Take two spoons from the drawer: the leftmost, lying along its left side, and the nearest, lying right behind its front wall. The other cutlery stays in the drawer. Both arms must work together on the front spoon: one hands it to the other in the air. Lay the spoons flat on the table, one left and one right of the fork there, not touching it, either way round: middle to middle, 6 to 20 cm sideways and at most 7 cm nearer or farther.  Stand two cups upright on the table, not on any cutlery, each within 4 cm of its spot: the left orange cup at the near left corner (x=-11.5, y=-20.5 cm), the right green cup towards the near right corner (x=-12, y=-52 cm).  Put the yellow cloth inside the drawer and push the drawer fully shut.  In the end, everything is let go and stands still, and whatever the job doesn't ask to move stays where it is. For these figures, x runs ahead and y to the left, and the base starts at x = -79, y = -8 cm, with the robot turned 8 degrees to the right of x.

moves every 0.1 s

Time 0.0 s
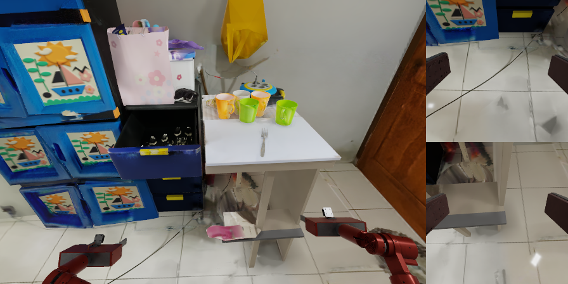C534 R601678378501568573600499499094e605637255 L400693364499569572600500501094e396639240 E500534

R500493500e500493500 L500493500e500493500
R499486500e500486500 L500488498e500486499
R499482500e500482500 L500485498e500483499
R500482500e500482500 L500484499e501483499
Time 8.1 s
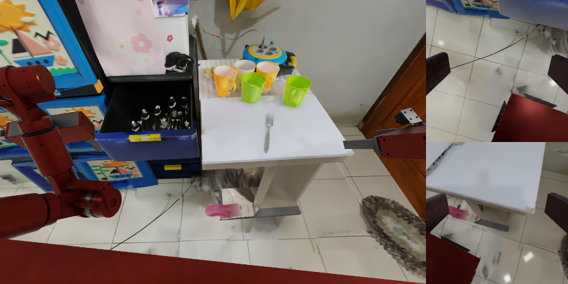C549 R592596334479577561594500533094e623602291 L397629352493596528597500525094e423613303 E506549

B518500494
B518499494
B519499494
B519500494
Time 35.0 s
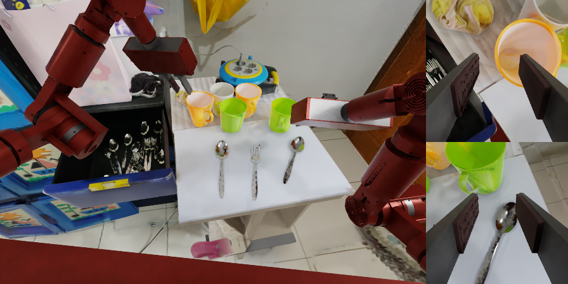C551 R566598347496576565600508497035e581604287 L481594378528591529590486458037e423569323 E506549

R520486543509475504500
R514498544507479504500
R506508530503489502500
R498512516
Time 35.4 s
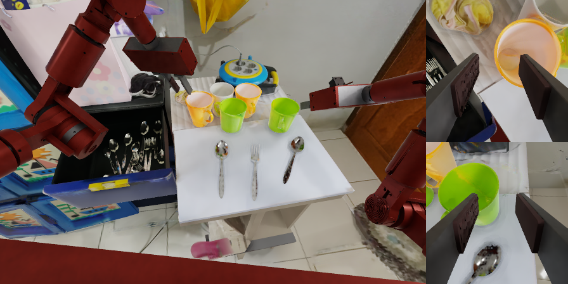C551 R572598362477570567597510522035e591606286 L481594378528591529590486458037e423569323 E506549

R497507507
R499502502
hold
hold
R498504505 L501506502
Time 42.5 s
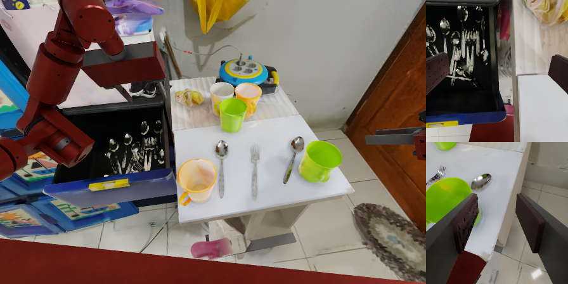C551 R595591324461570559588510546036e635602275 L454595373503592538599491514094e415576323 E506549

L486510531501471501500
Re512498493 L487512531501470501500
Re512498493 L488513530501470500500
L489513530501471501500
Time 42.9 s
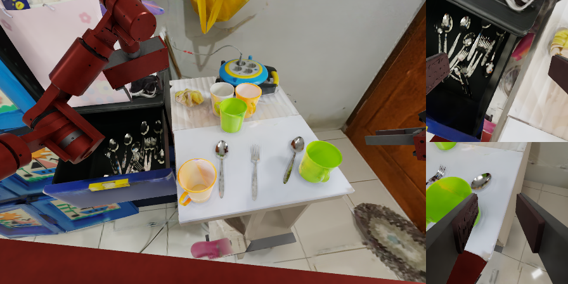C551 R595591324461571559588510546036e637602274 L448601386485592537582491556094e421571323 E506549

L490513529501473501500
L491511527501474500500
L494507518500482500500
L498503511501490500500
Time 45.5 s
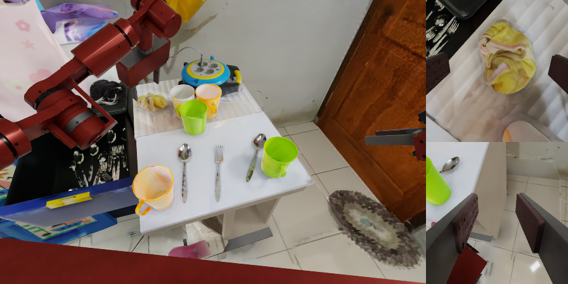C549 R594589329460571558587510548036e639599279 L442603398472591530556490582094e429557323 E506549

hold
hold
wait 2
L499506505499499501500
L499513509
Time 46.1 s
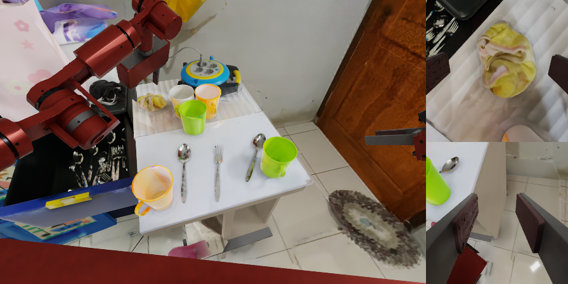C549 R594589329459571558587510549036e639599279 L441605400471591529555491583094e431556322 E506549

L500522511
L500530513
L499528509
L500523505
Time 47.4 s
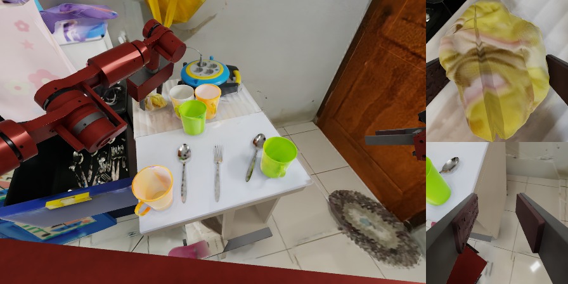C549 R594589329459571558587510549036e639599279 L441620405471591530556490583072e435556321 E506549

L500499501500500500460
L500502499500500500460
L500501499500500500460
L500502499499500500460e498496501
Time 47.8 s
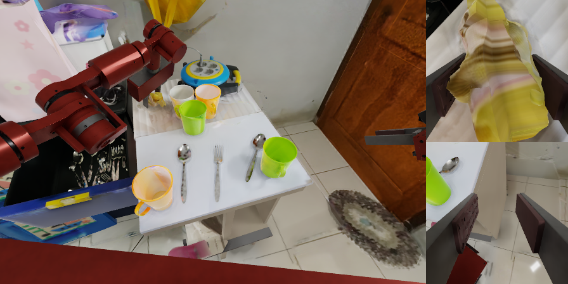C549 R594589329459571558587510549036e639599279 L441620405471591530556490582053e434557321 E506549

L499494496500500500460e489506504
L498487492
L497479486
L495470481
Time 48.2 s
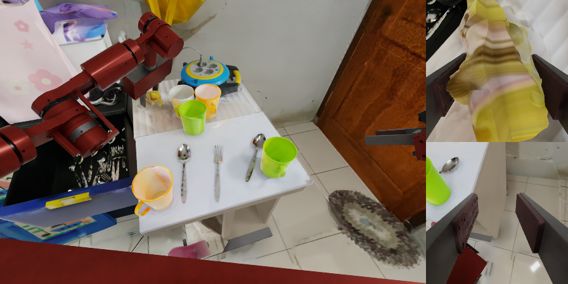C549 R594589329459571558587510549036e639599279 L441614399472591529556491582053e428562323 E506549

L495478486
L497486491
L498493496
L499498499
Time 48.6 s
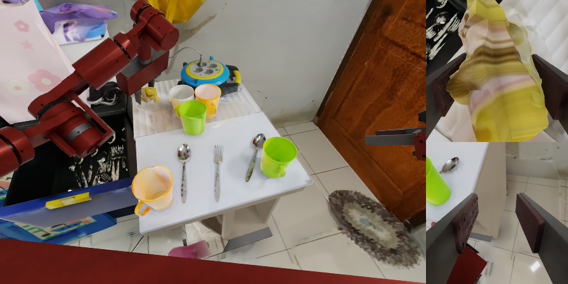C549 R594589329459571558587510549036e639599279 L440609396472591529556491582053e425564323 E506549

hold
hold
hold
hold
hold
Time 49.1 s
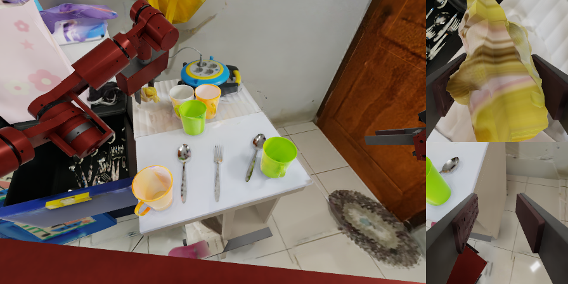C549 R594589329459571558587510549036e639599279 L440608396472591529556491582053e425564323 E506549

hold
hold
L496498493499505500490
L493495486498511499490
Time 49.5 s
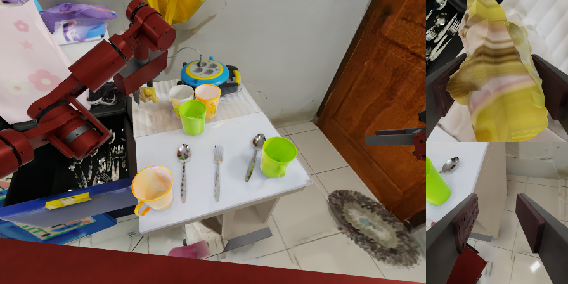C549 R594589329459571558587510549036e639599279 L439607394474592530560491579053e421567323 E506549

L485492474498520498490
L477492464497528499490
L470496463496530499490
L467497465496531498490
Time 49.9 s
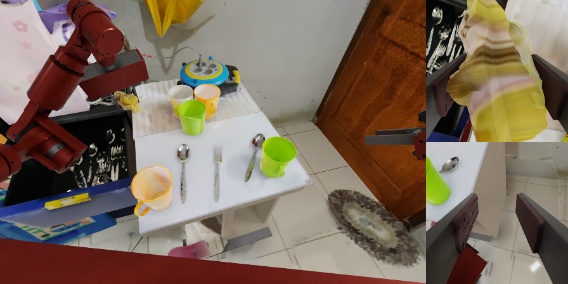C549 R594589330459571558587510549036e639599279 L429604380490593534587492548053e402579322 E506549

L463500469496531498490e455521488
L459503472496531498490e453518485
L458505473496530498490
L457505474496530498490
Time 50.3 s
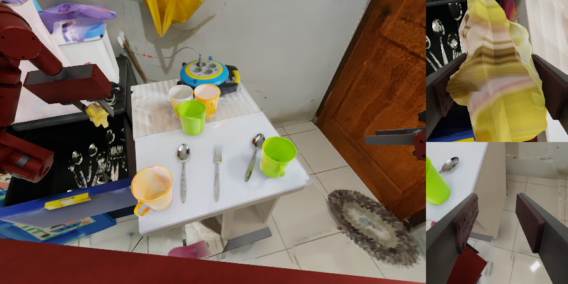C549 R594589330459571558587510549036e639599279 L412606367508596529600491502053e381586315 E506549

L458505474496531498490
L457505473496531498490
L457505473496530498490
L457505473496530498490
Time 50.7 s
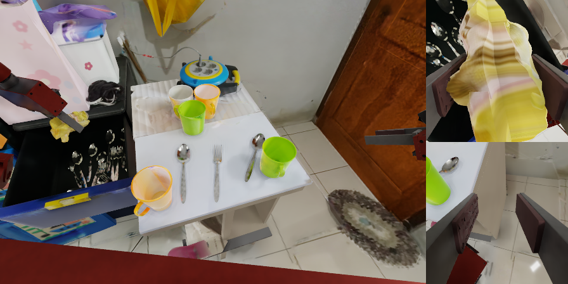C549 R594589330459571558587510549036e639599279 L394608356521596516589488456053e362586305 E506549

L457506473496530498490
L457506473496530498490
L458513472496530498490
L458520472495530498490
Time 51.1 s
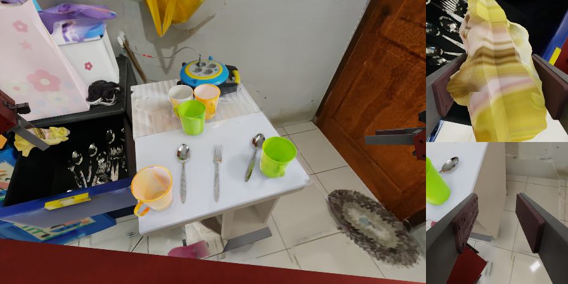C549 R594589330459571558587510549036e639599279 L376613344528596499558482421053e350584296 E506549

L465537474494526498490
L471550476494521497490
L481559482494514498490
L489564487494508498490
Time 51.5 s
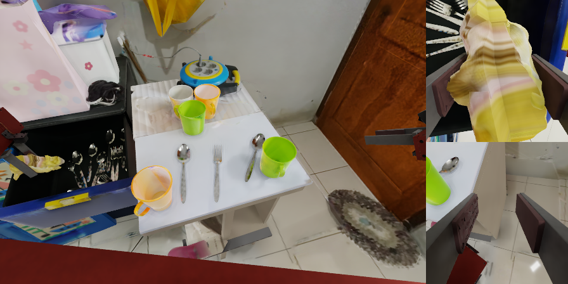C549 R594589330459571558587510549036e639599279 L365635335528594483534474410053e346589288 E506549

L492564487494506498490
L493564488494506499490
L496557489496505499490
L498550490498503499490
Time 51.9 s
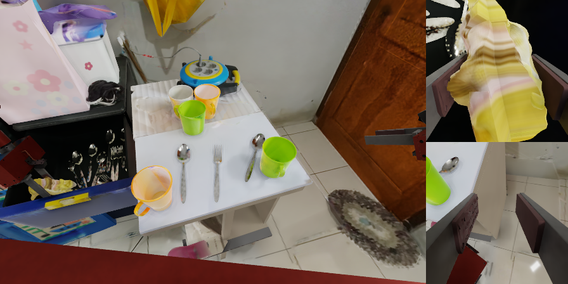C549 R594589330459571558587510549036e639599279 L363661331529592475526467409053e349596285 E506549

L500542491
L502535493
L501524494
L500514496
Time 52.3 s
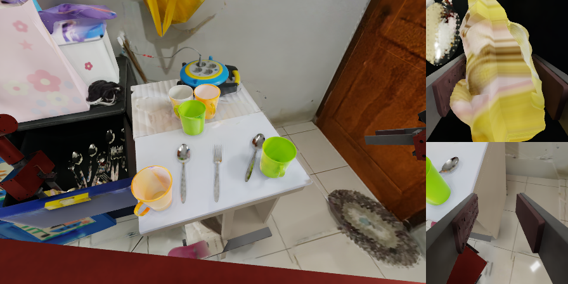C549 R594589330459571558587510549036e639599279 L363674328529592474525466409053e351601282 E506549

L501506498
hold
hold
hold
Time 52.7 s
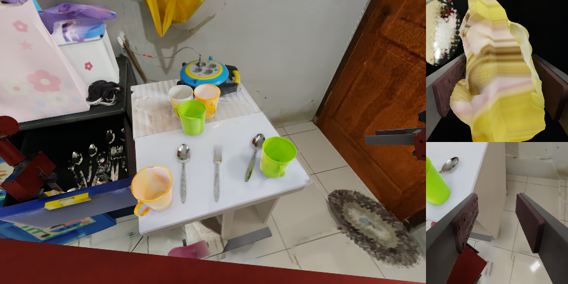C549 R594589330459571558587510549036e639599279 L363675328529592474525467409053e351602282 E506549

L500500500500500500520
L500500500500500500520
L499492502500500500514
L499484505
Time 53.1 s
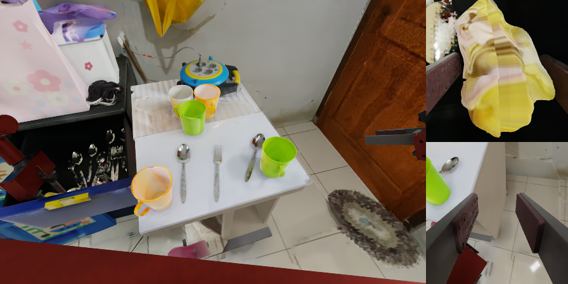C549 R594589330459571558587510549036e639599279 L363673328529592474524466409073e350601283 E506549

L499469509
L499455512500499501500
L507447511502496504500
L516443508503495505500
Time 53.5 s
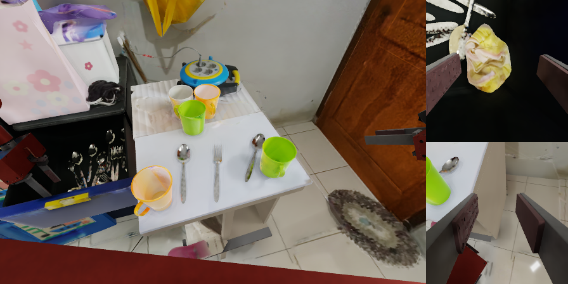C549 R594589330459571558587510549036e639599279 L365653332526593476530468410073e349595287 E506549

L521443505504494506500
L522443504504493508500
L532453496501489510500
L543462490500485512500
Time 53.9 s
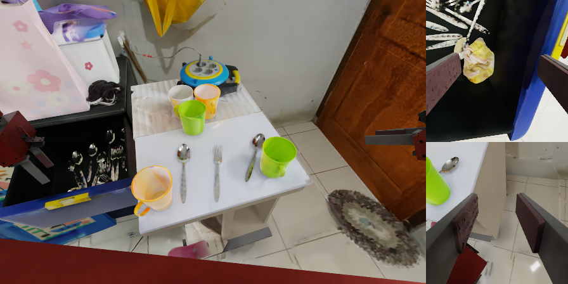C549 R594589330459571558587510549036e639599279 L377631332516597482549476416073e352593292 E506549

L550483480497483513500
L553500473494480513500
L554506470492480513500e524507516
L554507470493481513500e522500517
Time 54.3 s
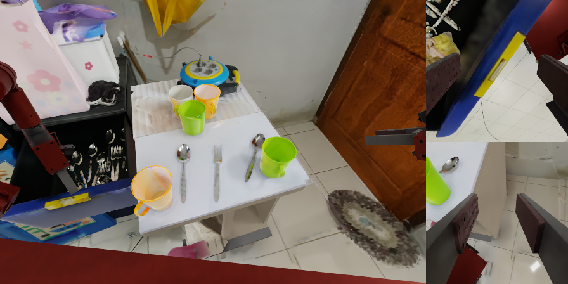C549 R594589330459571558587510549036e639599279 L400630320503597475577482438073e365598300 E506549

L550507471493482512500
L547507473493483512500
L533504481496488508500e517495513
L521502489498494504500e499486510
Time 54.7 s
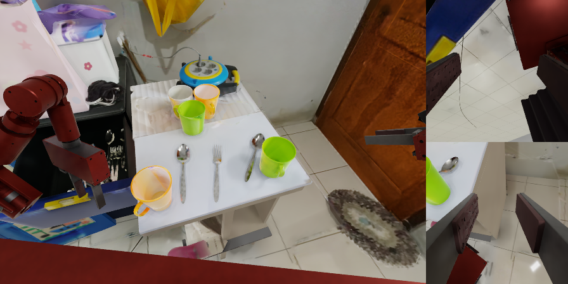C549 R594589330459571558587510549036e639599279 L417633311495594467590490458073e375599306 E506549

L509501495499497502500
L502500499
hold
hold
hold
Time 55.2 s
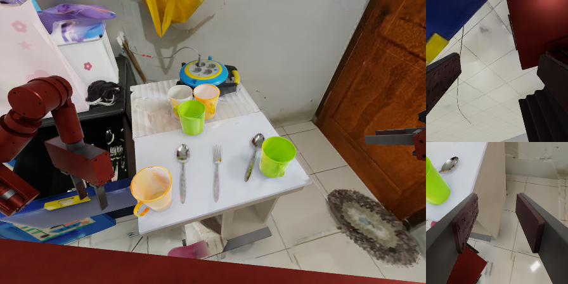C549 R594589330459571558587510549036e639599279 L418633310495594467591491460073e375597307 E506549

L501507500499500500460
L501514500499499500460
L500528499500499500460e490505491
L500540499500500500462e489510487
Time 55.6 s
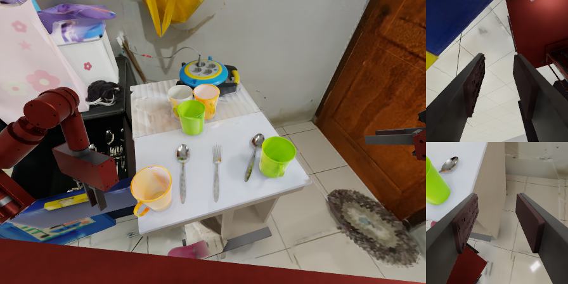C549 R594589330459571558587510549036e639599279 L419642310495594466591490460017e373600305 E506549

L497531508500500501474
L496517516500500501494
L494507523503498500500
L493501527505496500500
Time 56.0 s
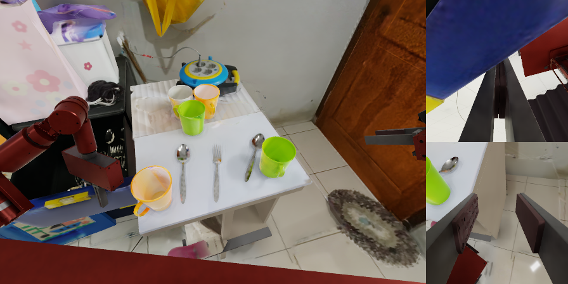C549 R594589330459571558587510549036e639599279 L416649317495595468592492461000e371601303 E506549

L491501537514490500500
L489501544522485500500
L488500548525483500500
L487500549525482500500
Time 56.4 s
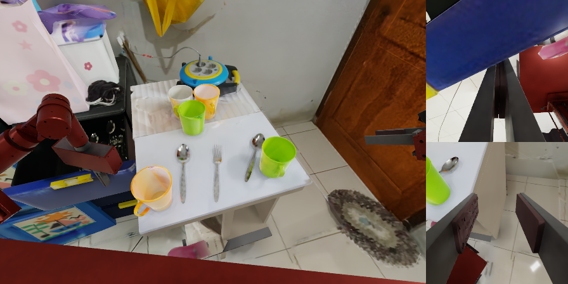C549 R594589330459571558587510549036e639599279 L412649336499600499598501481000e366600299 E506549

L487500549525482500500
L486500549525483500500
L486500549525483500500
L487499548525482500500
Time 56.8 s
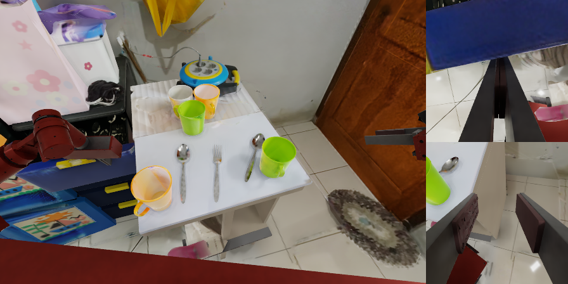C549 R594589330459571558587510549036e639599279 L406649358494593535600502510000e362604294 E506549

L486499547521486501500e497506492
L487500543516490501500e501503498
L490499540508495500500
L491499536
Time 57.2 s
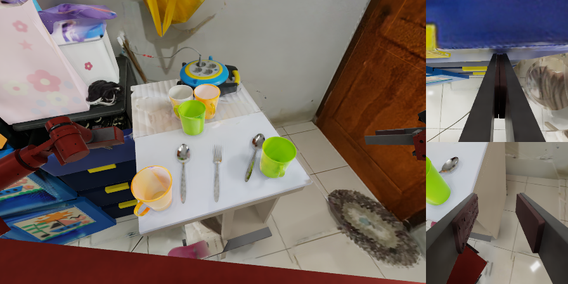C549 R594589330459571558587510549036e639599279 L401649376488585551597500522000e363605293 E506549

L494498525
L496498515
L498499509
L499500505
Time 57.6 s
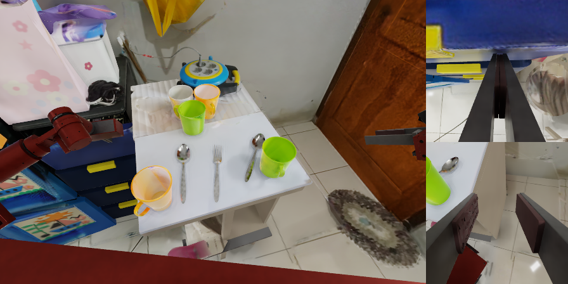C549 R594589330459571558587510549036e639599279 L399649382488585551597500523000e363603296 E506549

L499500502
L500499501
hold
hold
L501497493498500499500
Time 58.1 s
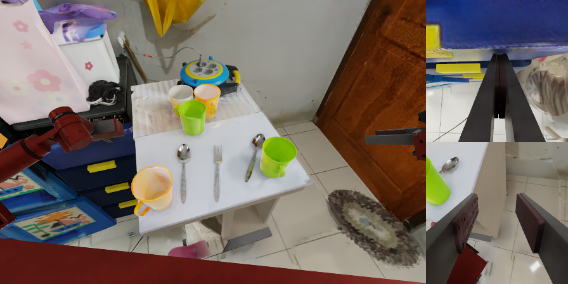C549 R594589330459571558587510549036e639599279 L399649382489586550597500523000e364602296 E506549

L503494484496500499500
L506492471492500498500
L508489461489500497500
L506491471492500498500
